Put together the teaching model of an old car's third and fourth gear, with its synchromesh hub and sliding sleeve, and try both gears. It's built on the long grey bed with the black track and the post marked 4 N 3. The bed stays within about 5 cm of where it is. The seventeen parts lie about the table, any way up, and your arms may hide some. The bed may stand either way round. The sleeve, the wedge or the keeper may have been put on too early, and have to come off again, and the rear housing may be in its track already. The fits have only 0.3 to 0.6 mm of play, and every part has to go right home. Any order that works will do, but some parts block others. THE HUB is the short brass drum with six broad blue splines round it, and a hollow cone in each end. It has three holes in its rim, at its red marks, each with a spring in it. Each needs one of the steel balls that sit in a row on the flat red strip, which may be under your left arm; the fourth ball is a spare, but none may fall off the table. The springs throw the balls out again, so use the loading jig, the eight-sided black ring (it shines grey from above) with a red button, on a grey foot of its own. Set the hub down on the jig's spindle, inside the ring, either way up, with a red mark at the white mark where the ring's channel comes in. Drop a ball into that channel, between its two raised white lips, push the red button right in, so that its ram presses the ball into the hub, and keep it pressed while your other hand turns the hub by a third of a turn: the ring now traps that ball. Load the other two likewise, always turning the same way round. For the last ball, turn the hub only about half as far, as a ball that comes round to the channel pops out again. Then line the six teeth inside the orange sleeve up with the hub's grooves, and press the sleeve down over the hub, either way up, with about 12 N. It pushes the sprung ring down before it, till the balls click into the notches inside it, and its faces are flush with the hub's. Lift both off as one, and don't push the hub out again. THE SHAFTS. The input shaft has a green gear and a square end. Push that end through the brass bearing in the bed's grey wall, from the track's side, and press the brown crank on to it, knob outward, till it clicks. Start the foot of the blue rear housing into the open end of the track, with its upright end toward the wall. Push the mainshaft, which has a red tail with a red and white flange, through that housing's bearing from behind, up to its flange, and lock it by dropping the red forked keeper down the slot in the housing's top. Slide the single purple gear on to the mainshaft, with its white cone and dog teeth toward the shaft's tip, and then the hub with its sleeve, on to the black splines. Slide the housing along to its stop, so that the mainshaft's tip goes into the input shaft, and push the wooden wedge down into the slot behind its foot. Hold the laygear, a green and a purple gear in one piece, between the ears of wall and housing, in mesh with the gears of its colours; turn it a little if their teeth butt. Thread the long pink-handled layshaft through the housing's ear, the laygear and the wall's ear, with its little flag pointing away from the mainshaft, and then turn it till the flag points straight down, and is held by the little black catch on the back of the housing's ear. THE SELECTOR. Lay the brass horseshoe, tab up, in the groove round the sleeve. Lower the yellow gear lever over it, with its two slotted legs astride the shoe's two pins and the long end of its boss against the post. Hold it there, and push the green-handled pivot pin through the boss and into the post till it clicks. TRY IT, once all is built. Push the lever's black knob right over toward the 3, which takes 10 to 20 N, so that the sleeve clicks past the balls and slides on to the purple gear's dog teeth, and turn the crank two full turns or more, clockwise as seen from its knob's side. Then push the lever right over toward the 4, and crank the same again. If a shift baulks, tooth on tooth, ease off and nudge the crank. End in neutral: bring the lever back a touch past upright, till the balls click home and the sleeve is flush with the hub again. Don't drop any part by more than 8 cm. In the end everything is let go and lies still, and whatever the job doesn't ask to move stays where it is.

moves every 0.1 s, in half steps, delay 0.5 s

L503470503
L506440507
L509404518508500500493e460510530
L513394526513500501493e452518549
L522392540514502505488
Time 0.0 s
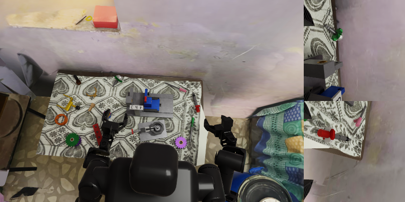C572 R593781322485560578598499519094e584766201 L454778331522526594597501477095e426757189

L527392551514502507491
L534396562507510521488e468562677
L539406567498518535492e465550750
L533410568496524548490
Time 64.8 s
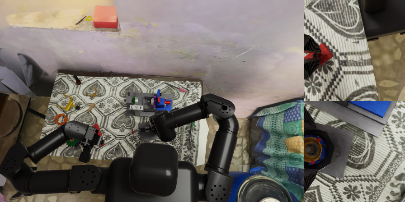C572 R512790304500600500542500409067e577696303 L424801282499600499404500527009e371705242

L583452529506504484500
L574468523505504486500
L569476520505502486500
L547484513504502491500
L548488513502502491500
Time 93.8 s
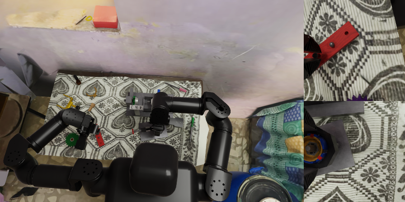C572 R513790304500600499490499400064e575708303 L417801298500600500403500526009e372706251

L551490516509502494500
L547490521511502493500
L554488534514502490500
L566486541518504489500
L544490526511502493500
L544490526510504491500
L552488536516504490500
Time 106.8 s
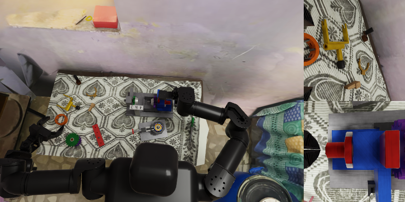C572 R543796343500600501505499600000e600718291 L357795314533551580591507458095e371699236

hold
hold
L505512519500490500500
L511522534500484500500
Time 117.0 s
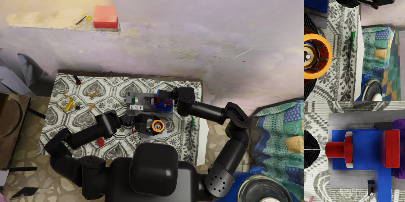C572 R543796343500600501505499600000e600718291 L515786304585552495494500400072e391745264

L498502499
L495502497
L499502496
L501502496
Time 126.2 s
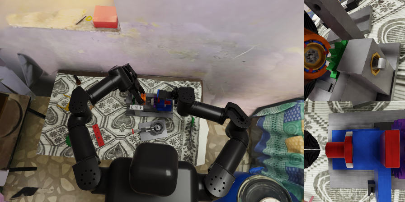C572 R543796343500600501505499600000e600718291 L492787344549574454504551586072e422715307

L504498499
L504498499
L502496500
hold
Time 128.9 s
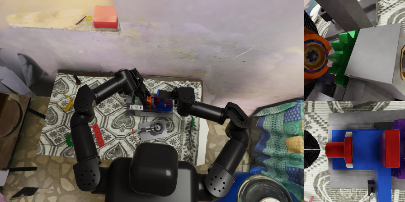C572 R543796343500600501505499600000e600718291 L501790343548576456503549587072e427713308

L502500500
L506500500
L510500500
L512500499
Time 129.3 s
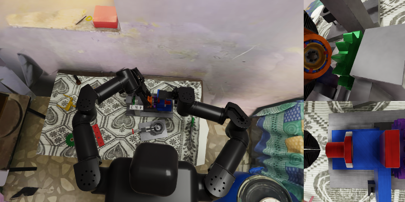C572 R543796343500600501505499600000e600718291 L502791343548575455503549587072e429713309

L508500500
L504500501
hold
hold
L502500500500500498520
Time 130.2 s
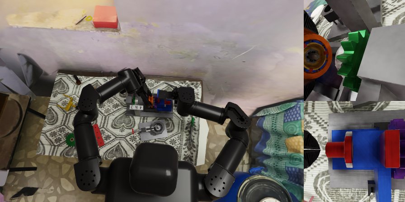C572 R543796343500600501505499600000e600718291 L503791343548576455503550587072e431713309

L496502501
hold
hold
L486482512
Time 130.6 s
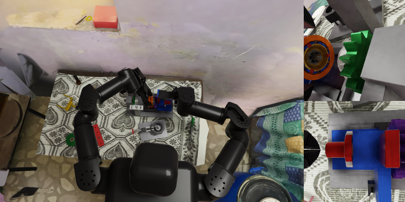C572 R543796343500600501505499600000e600718291 L504790343548575455504550587092e431713309

L475462523
L462446530504498501493
L457440525506500500493
L435444528513492509485
L416450537521482518488
L403458541524474523485
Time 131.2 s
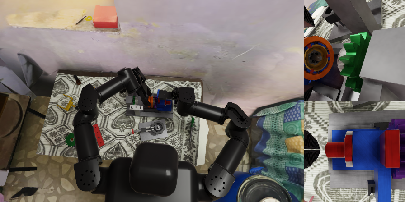C572 R543796343500600501505499600000e600718291 L501787345548575454504550586092e429711309

L402466539524472523490
L400474531524468521488
L400478527522464521491
L397484515519462518488e441480463
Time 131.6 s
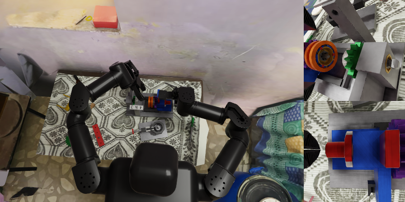C572 R543796343500600501505499600000e600718291 L488777351545582465494542590079e421704307

L397490509516462517492
L390496496512462516489
L395500485510462514492
L398508472505460513488
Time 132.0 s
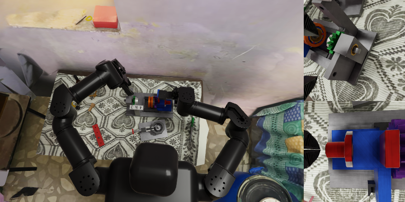C572 R543796343500600501505499600000e600718291 L467773359535593489466523591065e408698301

L403512464500462510492
R496512501 L405516456498464509489e455504453
R492526502 L406522451496466509492e457500451
R490532500 L405528449495468512491
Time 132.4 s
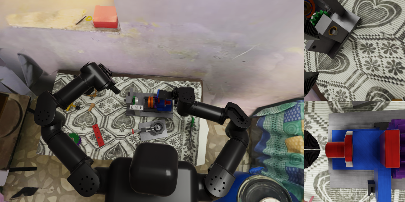C572 R543796343500600501505499600000e600718291 L444772359524597508440508579053e396697293

R490532500 L410534444494468510494
R494520501 L416546443494470508500
R498506500 L419554446492474508500
L436566458491486504500
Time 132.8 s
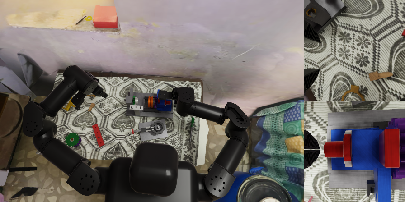C572 R542797343500600501505499600000e599719292 L427775352515598512423504563043e388699285

L451572467492494500500
L477546481
L493516489e497494497
Le500490500
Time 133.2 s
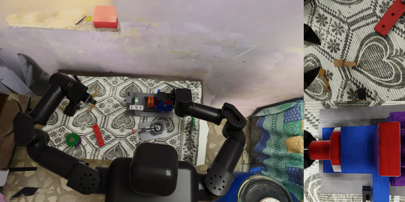C572 R541802343500600500505500600000e597722292 L407784340504599510410499543036e381702275

hold
L504498501
L504500501
hold
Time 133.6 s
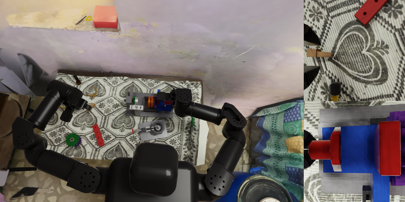C572 R541802343500600501505499600000e597722292 L401793336503600507409500541036e379704271

hold
hold
hold
hold
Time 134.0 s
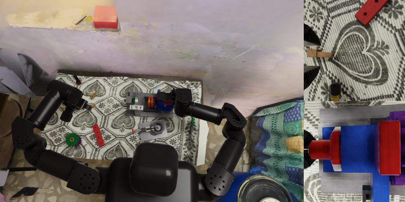C572 R541802343500600501505499600000e597722292 L401793336504600507409501541036e379703271

R488500501
R478500501
R472500503
R467500502
R452500499
R447500501
R446500499
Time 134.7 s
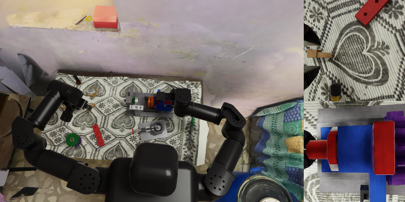C572 R539802343500600501506499600000e595722293 L401793336504600507409501541036e379703271

R451500500
R467500500
R473500498
R473500498
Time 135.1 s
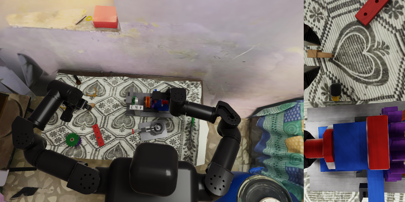C572 R532802344501600501506499600000e590723295 L401793336504600507409501541036e379703271

R475500498
R479500497
R481502499
R479502497
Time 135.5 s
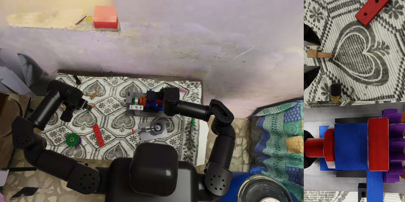C572 R526802345501600501506499600000e584723297 L401793336504600507409501541036e379703271

R481500497
R483500496
R481500497
R480500495
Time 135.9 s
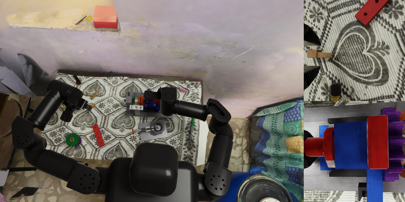C572 R522802345501600501506499600000e581724298 L401793336504600507409501541036e379703271

R484500496
R488500495
R491500496
R491500496
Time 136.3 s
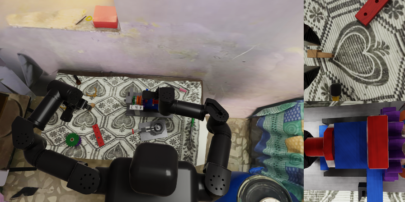C572 R520802345501600501506499600000e579724299 L401793336504600507409501541036e379703271

R491500496
R491500496
R491500496
R491500496
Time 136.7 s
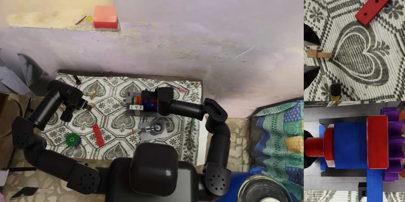C572 R519802345501600501506499600000e578724299 L401793336504600507409501541036e379703272

R491500496
R491500496
R491500496
R491500496
R491500496
R491500496
R503494497 L500528502
R514486499500500500500 L501550506
R514486499 L500548498
R512478499 L499534496
R508470498 L500526498
R506468500 L500524498
R506476499 L498520499
R506482499 L498518499498502500500
R506484499 L500514498
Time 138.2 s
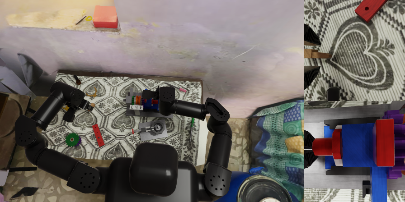C572 R521799345501600501506499600000e580722299 L402800337504600508409500541036e380705273

R504488499 L500510498
R504496499 L498512499
L498514499
R503502497 L500516498
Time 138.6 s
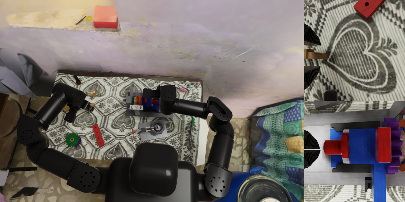C572 R522793345500600501506499600000e581719300 L402804338504600507409501542036e380706274

L500514498
L497508497498498500464
L497504497498498500464
L497502497500500500473
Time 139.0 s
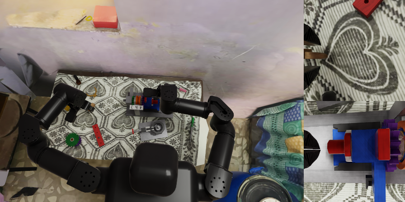C572 R522792345500600502506498600000e582717300 L402806338504600507409501542036e381707274

L497502497500500500489
L499502496500500500489e500492502
L500502498498500500489e501492504
L497502497
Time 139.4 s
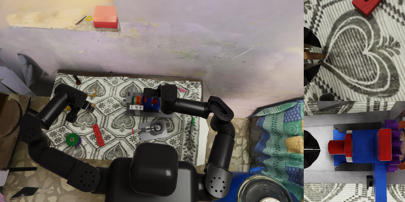C572 R522792345501600501506499600000e582717300 L402807338504600507409501541012e381707275

hold
hold
hold
R496472501501502504514 L502484500
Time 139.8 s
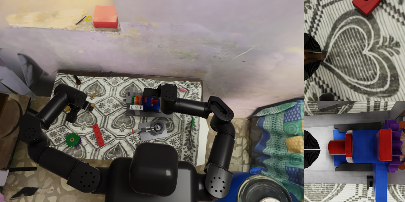C572 R522792345501600501506499600000e582717300 L402807338504600507409501541012e381707275

R493442504500504508507 L502466501
R486418512501504514507 L524454515508502498490
R484414512500506516500 L546452526516504498490
R477404516499508523507 L574448531524510496490
R470396522498510527507 L590442538530512495490
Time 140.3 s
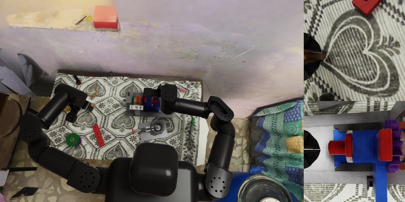C572 R522791344500600500507500600001e583716300 L402807337504600505409501542012e381706275

R460396529497514538513 L598438538535514493490
R451402535495518545510 L598438538538514495490
R445424536490518550515 L599440533540516496490
R437438538486518553511 L601440533543516498490
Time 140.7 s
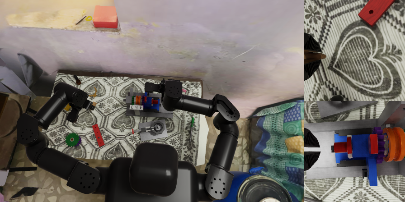C572 R519774345489599499511502599008e585712300 L409799340505599513410498544012e380705273

R435460539483518556516 L598440531543514498490
R435470539483518556511 L600442529541514498490
R439488536480518554515 L598444529541514500490
R439496536479516555510 L602444528539514501490
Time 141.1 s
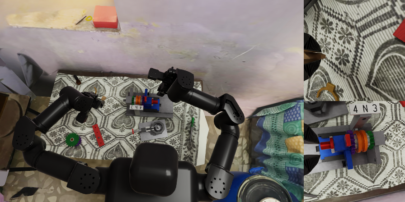C572 R510755351460592498519511598022e585714299 L428788347510592538415488551012e378704270

R447510534477512555508e465558484 L599446525535512502490
R452518532477512555500e469552481 L595446526533510500490e528524545
R479516522485510531500 L577458520525508500490e526524539
R493510506494504510500 L559470514516506500490
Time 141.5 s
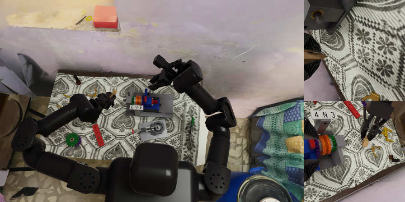C572 R497748359428570495523530593038e579725298 L447776354514576563419472552012e379704271

R499496502 L551470516515504501490
L552466518515504501490
Re507492502 L533478510508502500490
Re507492502 L512490505
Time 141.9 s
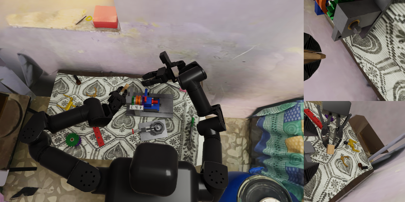C572 R488751364409542493516550585046e573734296 L464766359517561578423459549012e383707278

R503502503 L501494506
L501494506
L501494504
L503494503
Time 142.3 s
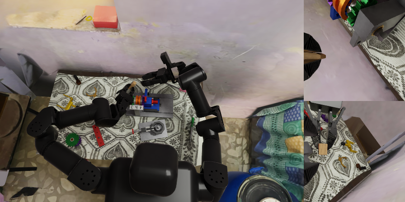C572 R487750364409541493516550585046e573735295 L472762361519555582425455548012e387709283

L502496501
hold
hold
hold
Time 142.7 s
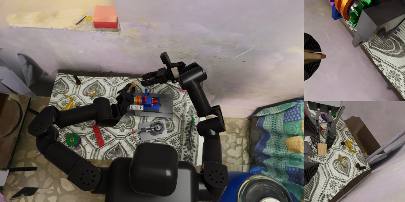C572 R487750364409541493516549585046e574735295 L473762361518554582424455547012e388709284

R483508498498502500500
R470516497496504499500
R465518492494504500500
R482510494
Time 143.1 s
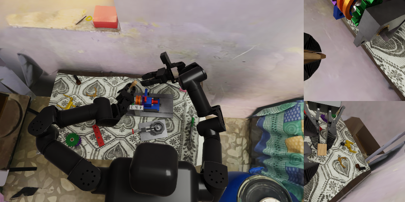C572 R487750364409541493516549585046e573735295 L473761361519554582424455547012e388709284

R484508496499500502494
R483508498499500502494e505494503
R481510497e505492505
R490510500
R489506499
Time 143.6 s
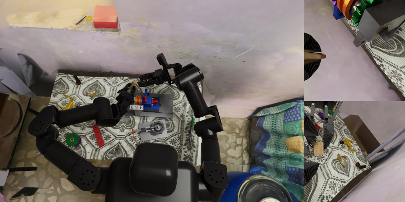C572 R482753364409542495519551584046e571736295 L473761361519554582424455547012e388709284

R487504497
R485506498
R485506498
R491506498e509490504
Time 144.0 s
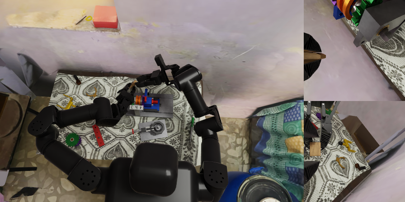C572 R480755364409541495519552583041e570736296 L473761361519554582424455547012e388709284

R495504497500500498460e511490503
R505504503499502496460
R500500500500500500469
R500500500500500500476
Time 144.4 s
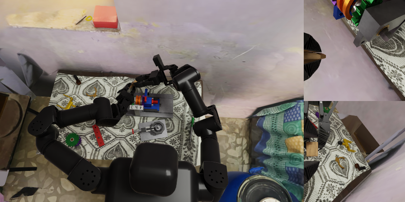C572 R477755363409541495518552584041e570735296 L473761361519554582424455547012e388709284

R500502500500500500476
R500502498500500500476
hold
hold
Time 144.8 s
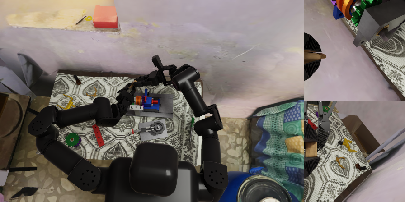C572 R477756363409541495519552583025e570734296 L473761362518554582424455547012e388709284

hold
hold
L500500500500500500517
L500500500500500500517
L500500500500500500514
L500500500500500500506
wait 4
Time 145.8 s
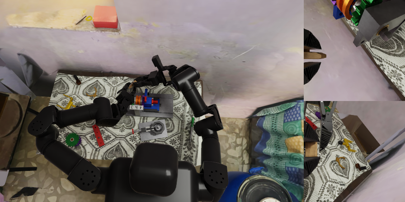C572 R477756363409541495519552583025e570735296 L473761362518554582424454547027e388708284

L492484477
L487470456
R536490495506496492490 L466482463498496499500
R573482488512492483490 L448502482495492495500
R602484481524486471490 L420524483489482490507
R607492467530480464490 L402538477486474487507
R607512459533478457490 L395546466484470485509
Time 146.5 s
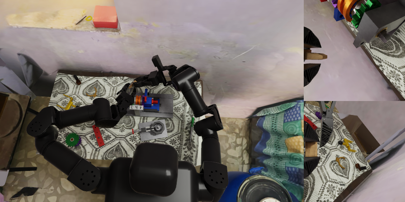C572 R477756363409541495519552583025e573734296 L472759357518554582424455547028e386708281

R602524454536476454490 L397548458484468483506
R588550449536474454490 L395548460484466483507
R578566450535474456490 L393550467482462484505
R554590452523480468490 L392550488484460483507
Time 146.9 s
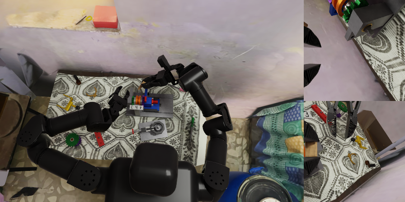C572 R495754359419558494519536591025e585729294 L457761353513558581416463540032e379706269

R536604462515488478490 L390548507485458483505
R516598471505494488490 L392548529486458485507
R503580481 L396544544488460486505
R494564491 L403540559491462488507
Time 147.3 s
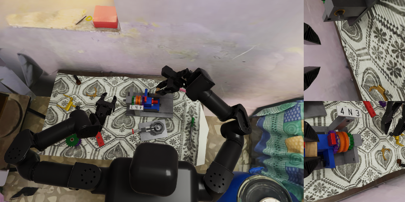C572 R514763350442581500510507599025e600723289 L437770346502566575405478522040e373705254

R493564496 L407540566491464490505
R493538498 L413538571494468491505
R500514498 L411538572494468493500
L410538570494470493500
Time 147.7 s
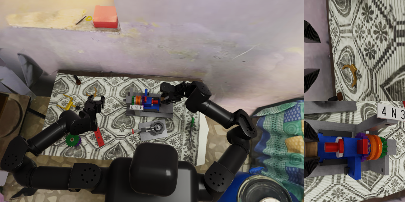C572 R519781345450587504505498600025e605726284 L416779352489573567401490495047e372705251

L408538568496470493500e523536552
L412536551497474495500e522536540
L420538534497478495500
L452524514498488499500
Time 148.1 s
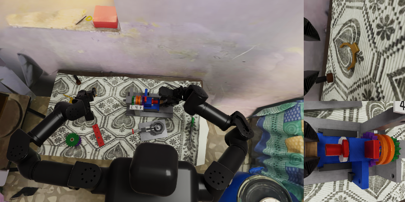C572 R518789344451587503505499600025e604730283 L398786366480577560404496472053e375708259

L482508502
hold
hold
hold
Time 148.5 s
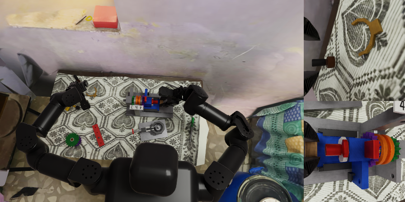C572 R518789344451587503505499600025e604730283 L382792377473579555410500456053e378713267

R498508500
R498516500
R498514499
R500514498
R498514499
R499514496
